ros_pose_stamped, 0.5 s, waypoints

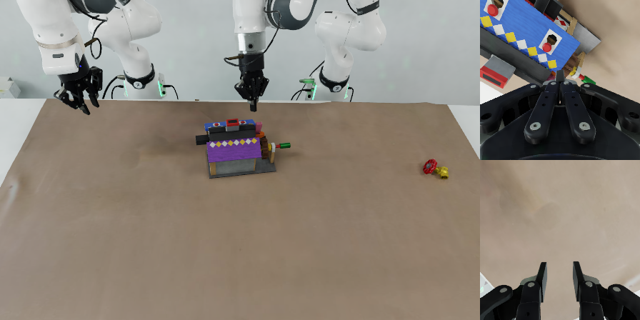R 441 -414 252, 0 -1 -100, 86 -51 1, 32. L 362 39 180, 47 8 -88, -61 74 -26, 0. Camera 1073 -34 853, -60 3 -80, 2 100 3
right_pose: {position: {x: 0.4411, y: -0.4137, z: 0.2520}, orientation: {x: 0.870, y: 0.493, z: -0.001, w: 0.004}}
right_gripper: {position: 0.0316}
left_pose: {position: {x: 0.3619, y: 0.0394, z: 0.1802}, orientation: {x: -0.354, y: 0.902, z: -0.050, w: 0.244}}
left_gripper: {position: 0.0001}

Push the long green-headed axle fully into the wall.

right_pose: {position: {x: 0.4410, y: -0.4137, z: 0.2520}, orientation: {x: 0.870, y: 0.493, z: -0.001, w: 0.004}}
right_gripper: {position: 0.0311}
left_pose: {position: {x: 0.4019, y: 0.1711, z: 0.1590}, orientation: {x: -0.614, y: 0.764, z: -0.104, w: 0.172}}
left_gripper: {position: 0.0000}
